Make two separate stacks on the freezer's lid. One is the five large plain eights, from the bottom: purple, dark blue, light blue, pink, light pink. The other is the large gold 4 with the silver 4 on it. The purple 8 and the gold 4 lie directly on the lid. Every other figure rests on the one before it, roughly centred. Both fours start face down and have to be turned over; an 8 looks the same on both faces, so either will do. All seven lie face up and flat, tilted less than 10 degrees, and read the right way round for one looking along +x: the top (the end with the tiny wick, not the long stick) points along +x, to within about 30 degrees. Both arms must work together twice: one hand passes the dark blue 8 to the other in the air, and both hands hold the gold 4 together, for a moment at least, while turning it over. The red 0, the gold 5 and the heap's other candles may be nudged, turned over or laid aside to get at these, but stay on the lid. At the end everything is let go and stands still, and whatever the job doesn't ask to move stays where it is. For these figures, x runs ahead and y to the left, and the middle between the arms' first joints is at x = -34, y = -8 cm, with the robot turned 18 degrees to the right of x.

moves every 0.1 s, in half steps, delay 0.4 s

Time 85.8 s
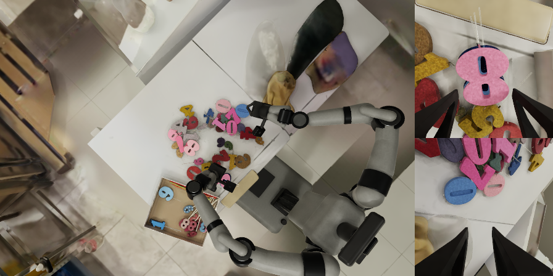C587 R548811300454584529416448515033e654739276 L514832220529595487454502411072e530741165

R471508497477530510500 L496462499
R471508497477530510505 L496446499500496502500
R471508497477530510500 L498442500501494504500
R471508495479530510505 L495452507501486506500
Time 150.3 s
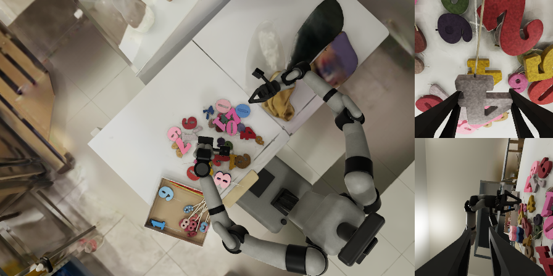C587 R547798304417481448481598495024e639769281 L498829254500600500488500401061e527762171

L506546499e506506511
L498524500
L499512504
L498508502502500500516
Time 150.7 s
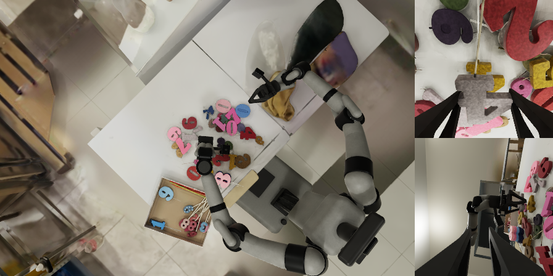C587 R547798304417481448481598495024e639769281 L499835255498600498491498400061e528764172

L498508500502500500516
L500508500500500500514
L500508500
L500500500
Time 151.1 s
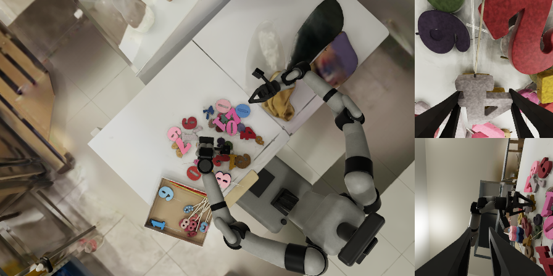C587 R547798304417481448481598495024e639769281 L499839254498600498491498400061e528765173

L500492500
L504470497e497474492
L505452495e493462485
L508426487
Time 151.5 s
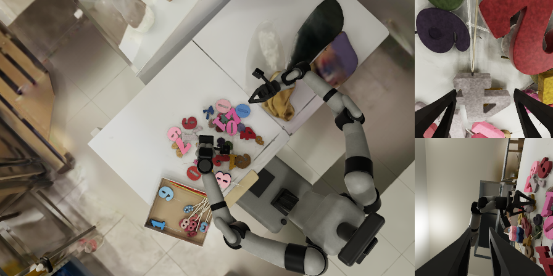C587 R547798304417481448481598495024e639769281 L499840254498600498492498400075e528764173

L516420475
L518422463
L518428461
L513446467
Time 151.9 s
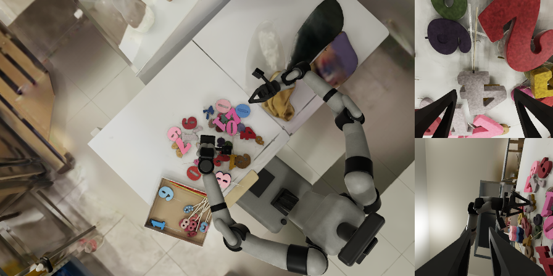C587 R547798304417481448481598495024e639769281 L501834254499600499491498400075e528760171

L507464479
L504486485
L502498489e504482497
L501502494e502486502
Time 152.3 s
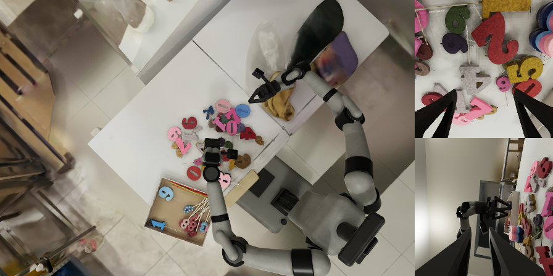C587 R547798304417481448481598495024e639769281 L505818249498600499491499400075e526752163

L496496501
L496496503
L496496503
hold
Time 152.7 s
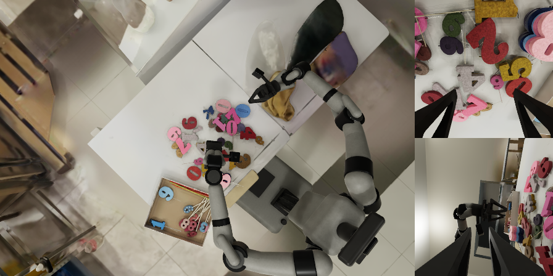C587 R547798304417481448481598495024e639769281 L507816246498600497491497400075e526748160

hold
hold
hold
hold
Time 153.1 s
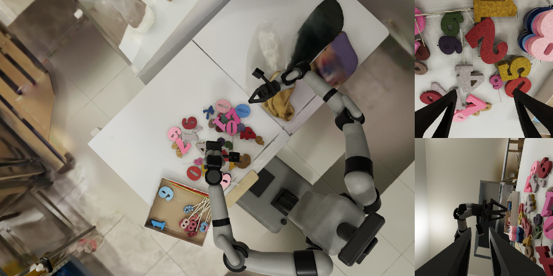C587 R547798304417481448481598495024e639769281 L507816246498600498491497400075e526747160

hold
hold
hold
hold
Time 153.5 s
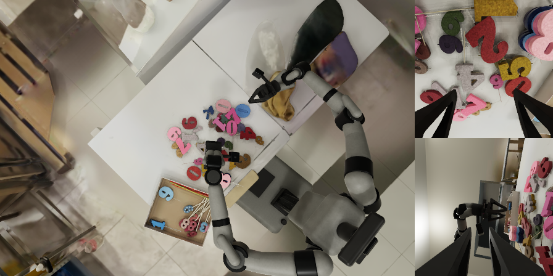C587 R547798304417481448481598495024e639769281 L506816246498600498491498400075e526747160

hold
hold
hold
hold
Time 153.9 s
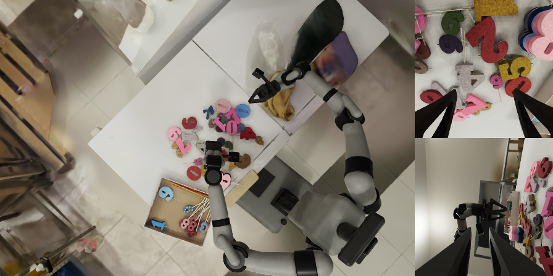C587 R547798304417481448481598495024e639769281 L506816246498600498491498400075e526747160

hold
hold
hold
hold
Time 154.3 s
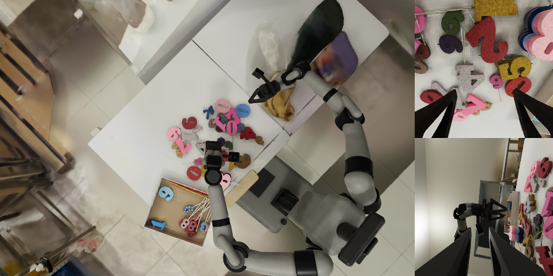C587 R547798304417481448481598495024e639769281 L506816246498600498491498400075e526747160

done
